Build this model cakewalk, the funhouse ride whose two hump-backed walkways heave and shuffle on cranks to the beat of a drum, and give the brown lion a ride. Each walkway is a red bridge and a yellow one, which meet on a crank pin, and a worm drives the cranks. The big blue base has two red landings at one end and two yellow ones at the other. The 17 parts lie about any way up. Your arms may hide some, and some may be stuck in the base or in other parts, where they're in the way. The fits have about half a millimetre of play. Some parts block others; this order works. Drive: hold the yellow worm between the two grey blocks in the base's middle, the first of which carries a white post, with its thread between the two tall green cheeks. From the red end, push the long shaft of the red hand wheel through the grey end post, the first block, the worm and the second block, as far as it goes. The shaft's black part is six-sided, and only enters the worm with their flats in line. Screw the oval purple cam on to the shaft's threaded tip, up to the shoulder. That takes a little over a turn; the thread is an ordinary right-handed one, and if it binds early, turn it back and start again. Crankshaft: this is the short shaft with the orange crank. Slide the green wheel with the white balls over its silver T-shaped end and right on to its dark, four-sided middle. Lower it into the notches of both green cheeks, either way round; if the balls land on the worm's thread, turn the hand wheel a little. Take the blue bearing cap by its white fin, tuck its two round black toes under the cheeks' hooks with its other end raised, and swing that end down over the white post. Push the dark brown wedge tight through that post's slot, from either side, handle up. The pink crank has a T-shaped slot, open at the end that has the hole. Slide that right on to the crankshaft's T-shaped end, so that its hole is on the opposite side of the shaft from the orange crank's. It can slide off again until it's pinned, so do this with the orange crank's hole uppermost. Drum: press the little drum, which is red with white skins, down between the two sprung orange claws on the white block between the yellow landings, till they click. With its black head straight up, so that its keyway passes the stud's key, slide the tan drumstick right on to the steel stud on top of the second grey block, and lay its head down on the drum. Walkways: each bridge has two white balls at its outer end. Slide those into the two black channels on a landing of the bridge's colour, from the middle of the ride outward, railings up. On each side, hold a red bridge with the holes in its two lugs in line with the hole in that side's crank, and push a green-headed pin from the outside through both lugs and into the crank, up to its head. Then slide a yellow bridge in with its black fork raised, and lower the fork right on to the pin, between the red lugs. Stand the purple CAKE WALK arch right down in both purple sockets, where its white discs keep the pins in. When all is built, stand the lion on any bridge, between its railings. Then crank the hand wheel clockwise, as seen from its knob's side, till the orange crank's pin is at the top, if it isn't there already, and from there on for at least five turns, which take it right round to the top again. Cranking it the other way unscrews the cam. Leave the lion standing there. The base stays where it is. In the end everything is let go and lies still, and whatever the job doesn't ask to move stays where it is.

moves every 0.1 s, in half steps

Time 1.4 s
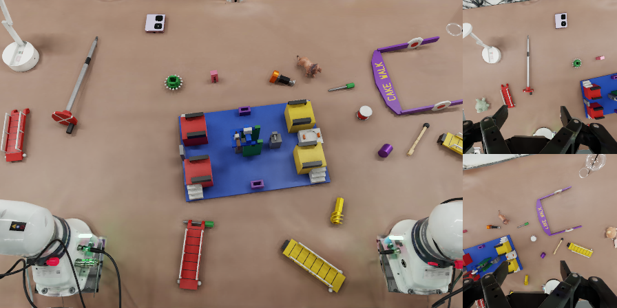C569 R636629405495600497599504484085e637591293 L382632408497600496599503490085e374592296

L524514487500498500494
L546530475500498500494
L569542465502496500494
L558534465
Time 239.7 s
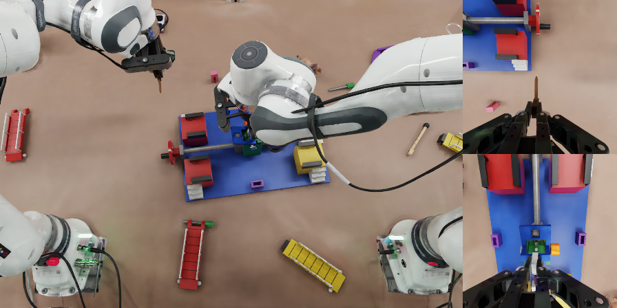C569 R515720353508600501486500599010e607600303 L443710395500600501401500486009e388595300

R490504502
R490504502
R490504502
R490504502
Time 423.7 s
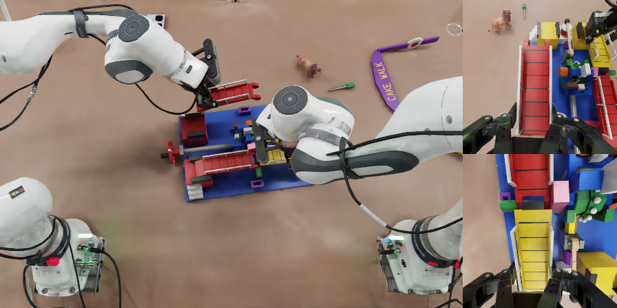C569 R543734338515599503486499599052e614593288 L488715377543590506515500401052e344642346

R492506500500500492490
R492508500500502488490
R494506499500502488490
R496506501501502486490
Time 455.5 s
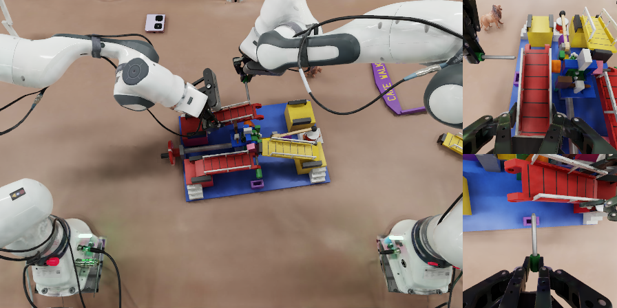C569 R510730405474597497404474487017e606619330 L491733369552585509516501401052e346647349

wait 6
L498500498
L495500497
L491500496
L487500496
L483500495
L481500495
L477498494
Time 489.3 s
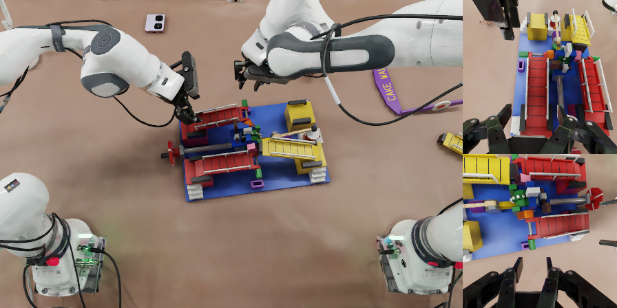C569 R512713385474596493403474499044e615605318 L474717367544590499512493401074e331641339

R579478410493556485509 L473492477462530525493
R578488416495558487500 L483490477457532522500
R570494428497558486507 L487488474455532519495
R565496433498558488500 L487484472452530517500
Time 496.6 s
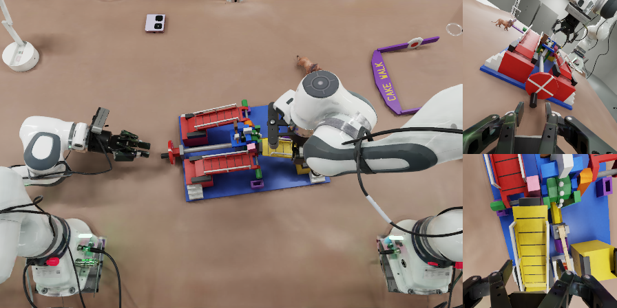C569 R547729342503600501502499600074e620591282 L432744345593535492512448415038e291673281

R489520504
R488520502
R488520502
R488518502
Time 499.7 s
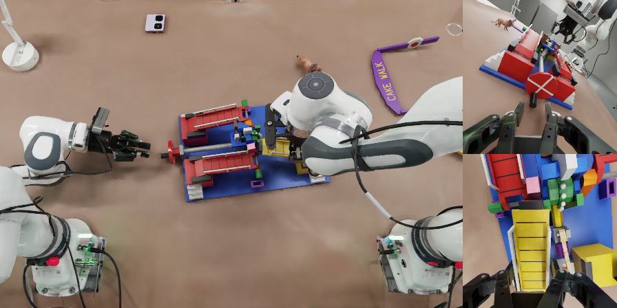C569 R545731342503600500501500600056e619592287 L432744345593535492512448415038e291673281

R499498492498502502460
R501496496500502502460
R501496496500502502460
R501496496500502502460
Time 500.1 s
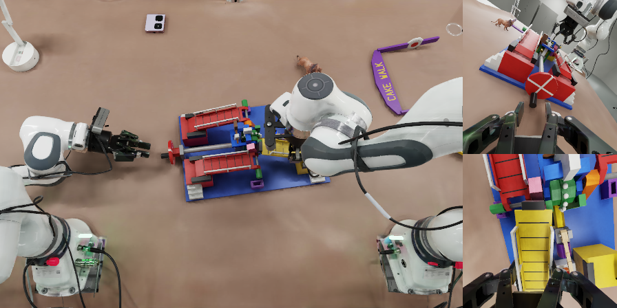C569 R545731341503600500501500600052e619592287 L432744345593535492512448415038e291673281

R501496496
R501496496
R501496496
R501496496
R501496496
R501496494
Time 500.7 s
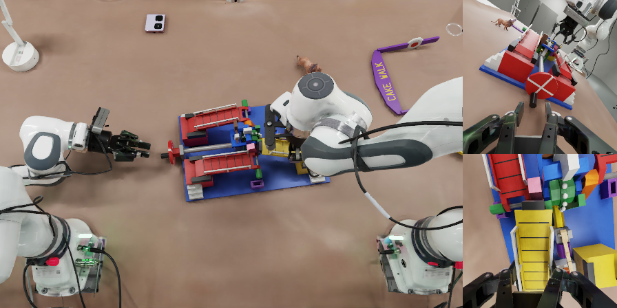C569 R545731341503600499502501600052e619592286 L432744345593535492512448415038e291673281

R501496494
R501496494
R501496494
R501496496
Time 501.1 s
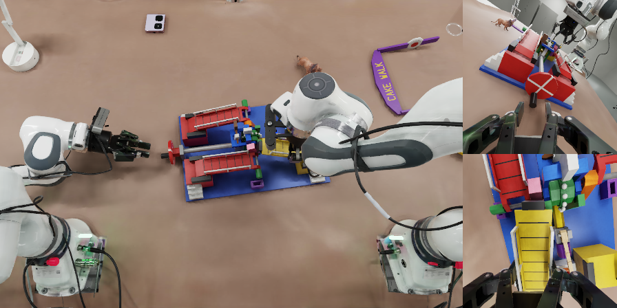C569 R545731341502600499502501600052e620592286 L432744345593535492512448415038e291673281

R501496496
R501496496
R501498496
R501498496
R501498496
R501498496
R501498496
R501496496500498502490
R501494496499496504490
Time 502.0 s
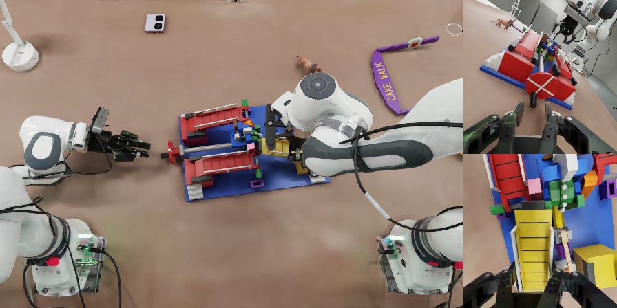C569 R545731341501600499502501600052e620592286 L432745345593535492512448415038e291673281

R500494492498490502490
R504496489500484500490
R503498485500478498490
R503498485502476498490
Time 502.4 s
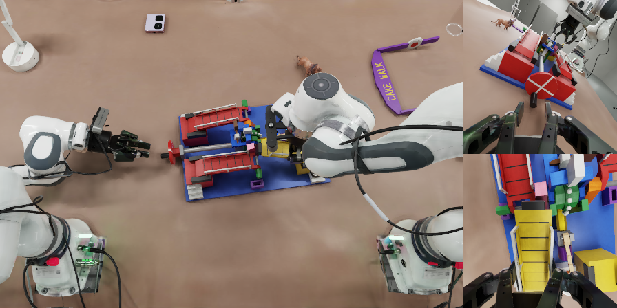C569 R544731340499600499497501600052e620591284 L432745345593535492512448415038e291673281

R503500485501476494490
R501502486500478492490
R497506486502480487490
R493508487501480484490
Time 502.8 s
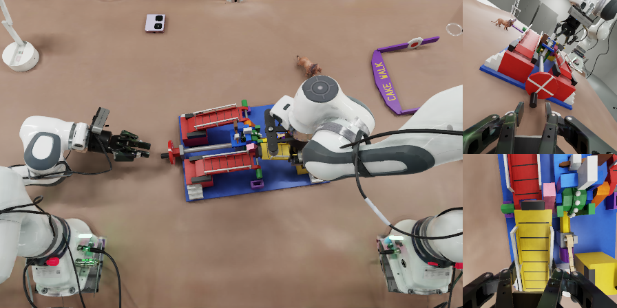C569 R544731339500600500490500599052e620591283 L432745345593535492512448415038e291673281

R490510488501482484490
R490510492499490484490
R489512496499492484490
R489512496497494486490
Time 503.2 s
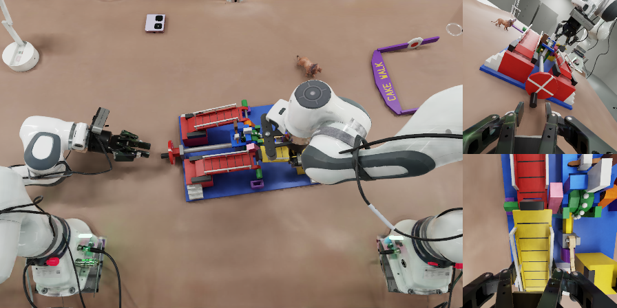C569 R544731338505600502487499599053e619591284 L432745345593535492512448415038e291673281

R489512496498494488490
R491510496496494491490
R491510498497494493490
R491510498497494493490
R491510498497494493490
R491510498497494493490
R491510498497494493490
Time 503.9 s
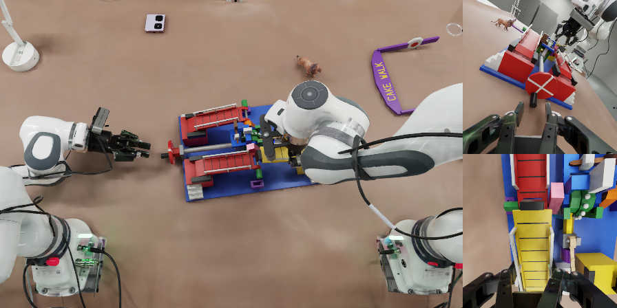C569 R544731338506600502486499599052e619592285 L432745345593535492512448415038e291673281

R491510498497494493490
R491510498497496493490
R492508500497498494490
R494506501
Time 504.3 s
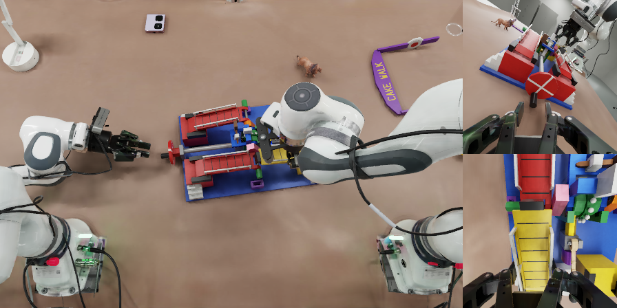C569 R543731337509600502483500599052e618592287 L432745345593535492512448415038e291673281

R496506501
R498506502
R500506502
R500506502
R500506502
R500506502
R500506502
R500506502
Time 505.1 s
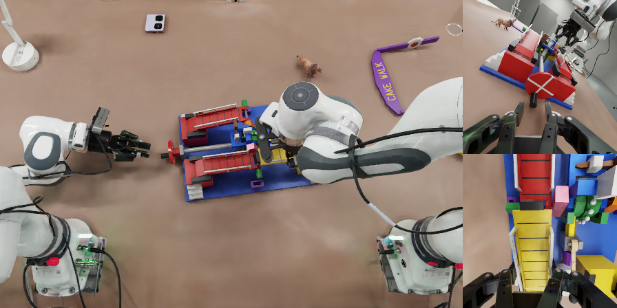C569 R543731337509600502484500599052e618592288 L432745345593535492512448415038e291673281

R500506502
R500504502
R502504502
R502504502
R502504502
R502502502500502498490
R505498503502504498490
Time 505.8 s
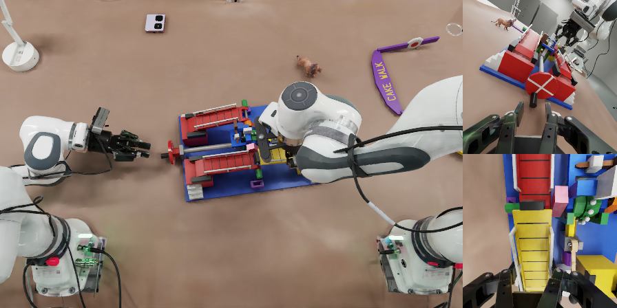C569 R542732337510600501484500599052e618592289 L432745345593535492512448415038e291673281

R505500503501504494490
R504500501501504494490
R504502501500502492490
R506502499500500492490
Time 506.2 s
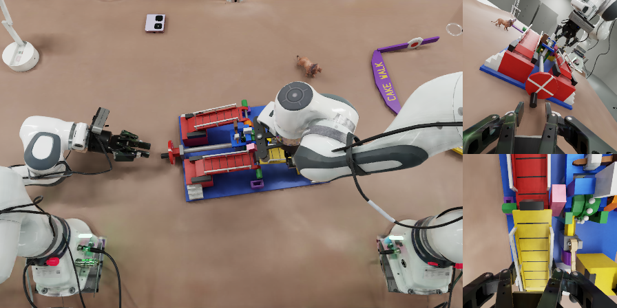C569 R542732338512599502486500599052e617593290 L432745345593535492512448415038e291673281

R506502499500500492490
R506502499501500494490
R506500499
R506500499
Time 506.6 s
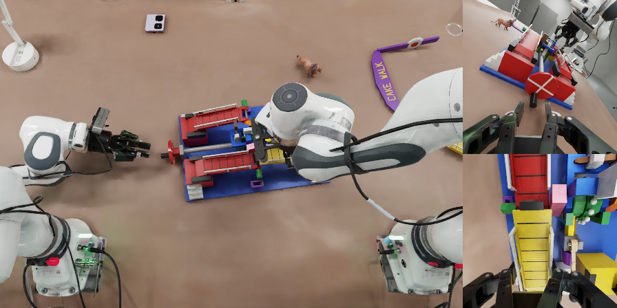C569 R542732338515599502486500599052e617593292 L432745345593535492512448415038e291673281

R506498499
R506498499
R506498499
R506498499
R506498499
R506498499
R506498499
R506498499
R506498499
R506498499
R506498499
R508498499
R512498500502498498490
R510500500
R510500498
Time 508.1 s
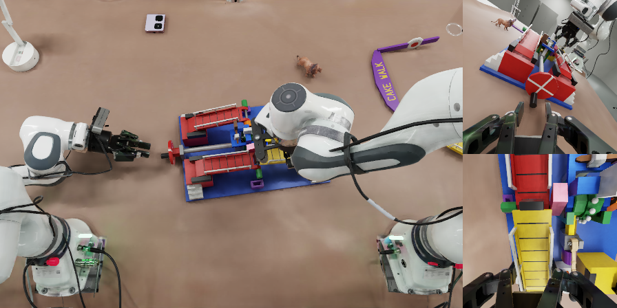C569 R543732338516599502486500599052e617593292 L432745345593535492512448415038e291673281

R508500499501498496490
R508502500
R506502501501500494490
R504504501501502494490
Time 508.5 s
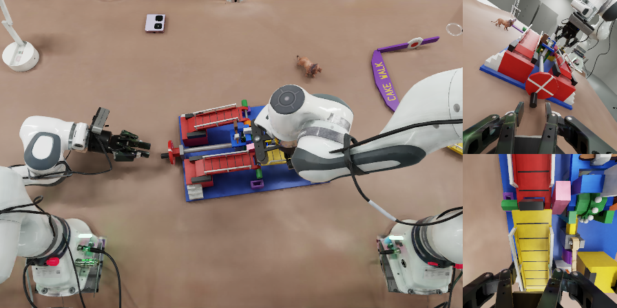C569 R543732337518598503485500599052e617593292 L432745345593535492512448415038e291673281

R502504502500502492490
R500506502500502492490
R500508500501502494490
R500508500501502494490
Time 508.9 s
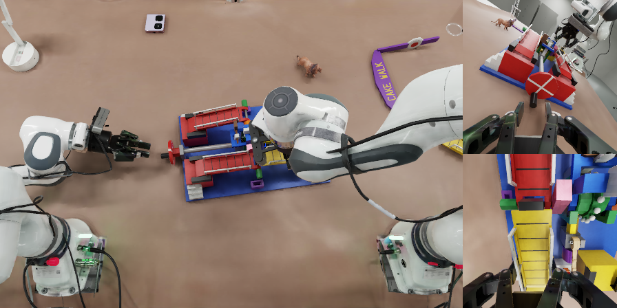C569 R544733337521598503485500599052e616594294 L432745345593535492512448415038e291673281

R500506500
R500506500
R500506500
R500506500
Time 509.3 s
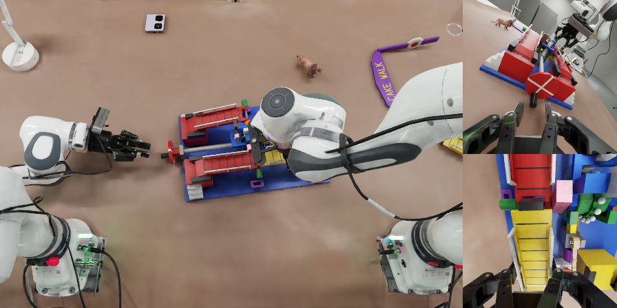C569 R544733337523597503485500599052e615594295 L432745345593535492512448415038e291673281

R500506500
R500506500
R500506500
R500506500
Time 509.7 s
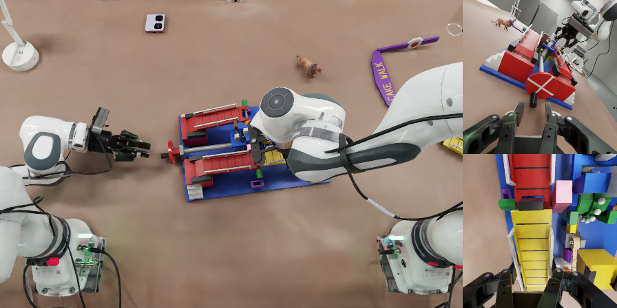C569 R544733337523597504485500599052e615595295 L432745345593535492512448415038e291673281

R500506500
R500506500
R500506500
R500506500
R500506500
R500502500
R500498500498502498490
hold
R500498502
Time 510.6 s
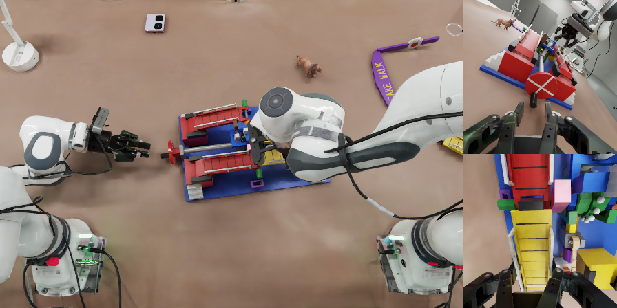C569 R544733338523597503487500599052e615595296 L432745345593535492512448415038e291673282

R500500500497502496490
R500500500499500494490
R500502498499498494490
R500502498499498492490
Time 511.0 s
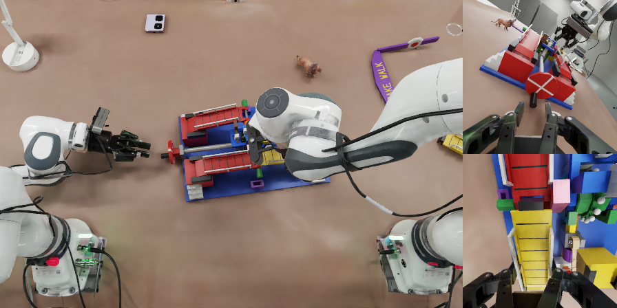C569 R543733338526597504487500599052e614595298 L432745345593535492512448415038e291673282

R500502498499498492490
R500502498499498494490
hold
hold
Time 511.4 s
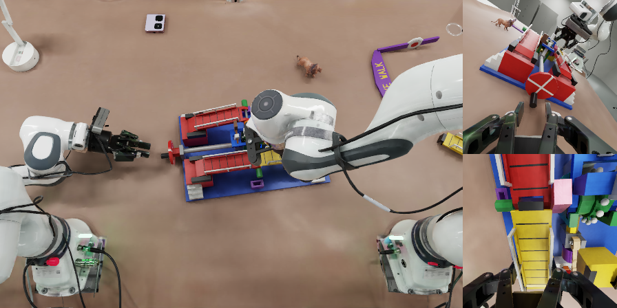C569 R543734338529596504487500599052e613596299 L432745345593535492512448415038e291673282

hold
hold
hold
hold
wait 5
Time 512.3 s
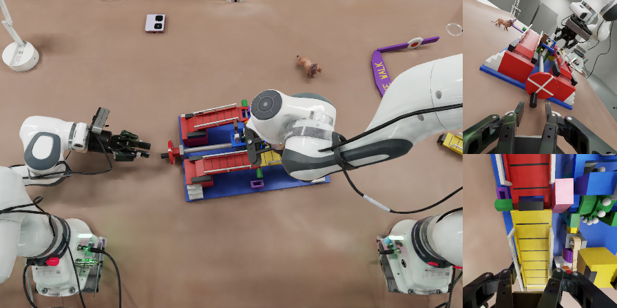C569 R544734338529596504487500599052e613596300 L432745345593535492512448415038e291673282

hold
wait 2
R498498498498502498490
R496500499
R496502499499502496490
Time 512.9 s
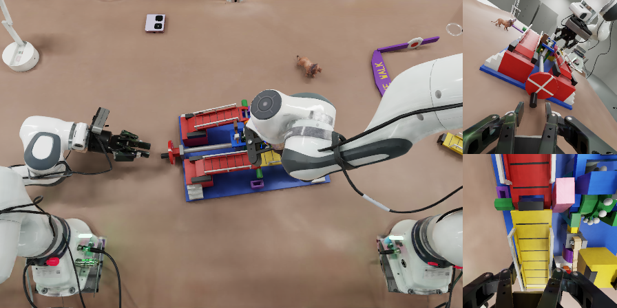C569 R544734338529596503486501599052e613597300 L432745345593535492512448415038e291673282

R496504499501502494490
R493506497500502492490
R493506497502502491490
R494506499502504491490
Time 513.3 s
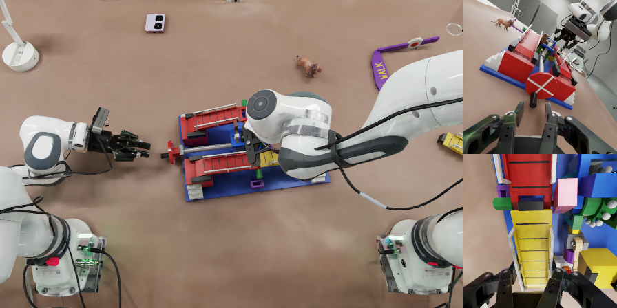C569 R544734338532595503485502599052e612598302 L432745345593535492512448415038e291673282

R494506499504504491490
R494506499505504493490
R494506499503504495490
R494506499504504497490
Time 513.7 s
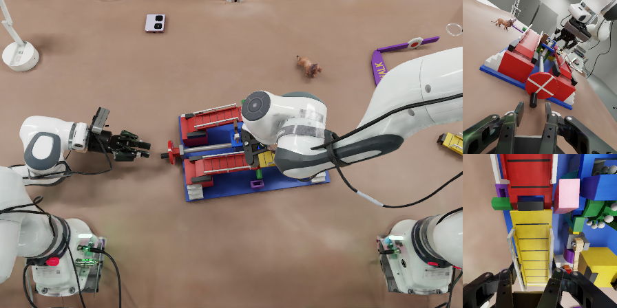C569 R544734338535594503485503599052e611598303 L432745345593535492512448415038e291673282

R494506499504504499490
R494506499504504499490
R494506499504504499490
R494506499504504499490
R494506499504504499490
R494506499504504499490
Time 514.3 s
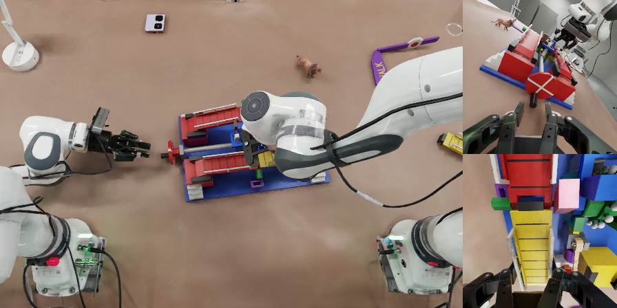C569 R544735338536593503486502599052e611599303 L432745345593535492512448415038e291673282

R494506499
R494504499
R494504499
R494504499
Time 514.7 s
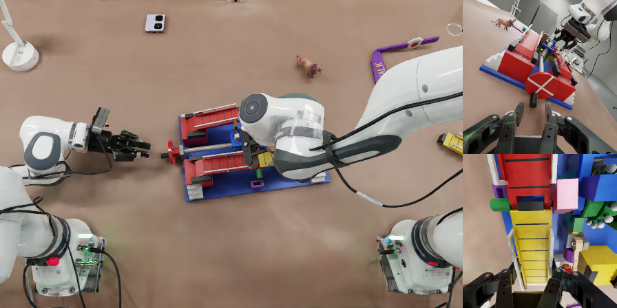C569 R544735338536593504487501599052e610599304 L432745345593535492512448415038e291673282

R494504499
R494502499
R493502497
R496500499
R498500498
R498500498500502502526
R498500498500502502526
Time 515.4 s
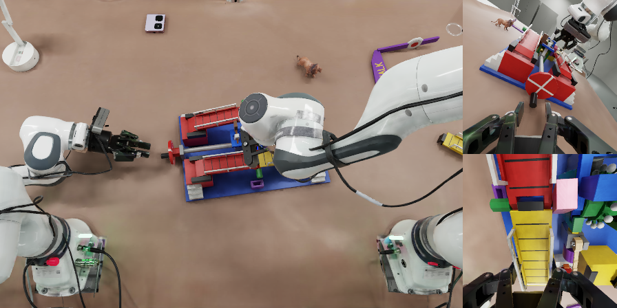C569 R544735338537593504487501599054e610599304 L432745345593535491512448415038e291673282

R498500498500500502526
R498498498500500502522
R497494507501498504510
R500490512
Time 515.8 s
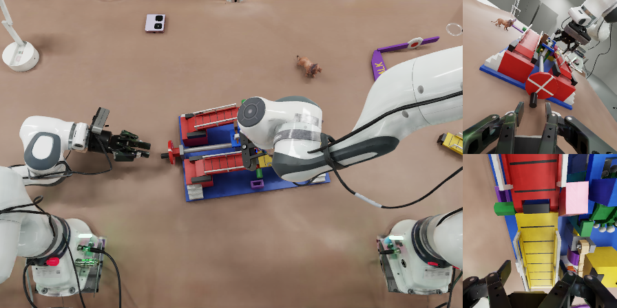C569 R543736336537593503488501599078e610600305 L432745345593535491512448415038e291673282

R501488516
R501488516
R501488516
R501488516
R501488516
R501488516
R500488512
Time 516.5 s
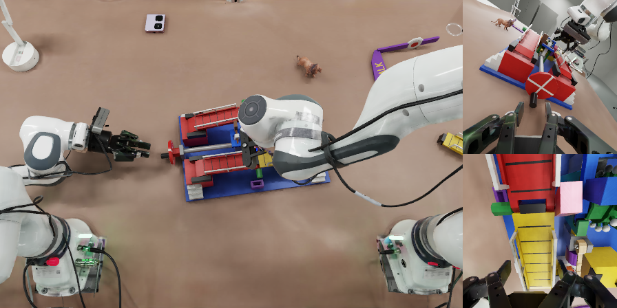C569 R543736337536593503489501599078e610600305 L432745345593535491512448415038e291673282

R501488508
R502490502
R502492500
R502494498
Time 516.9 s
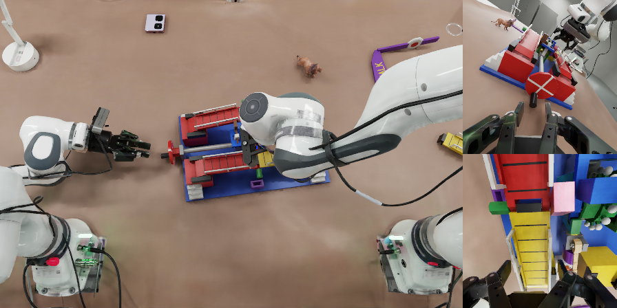C569 R543735338535593504488501599078e610599304 L432745345593535491512448415038e291673282

R504496497
R503496495
R503496495
R503496495
R503498495
R503498495
R503498495
R503498495
R499478494
R495458495
R493424495
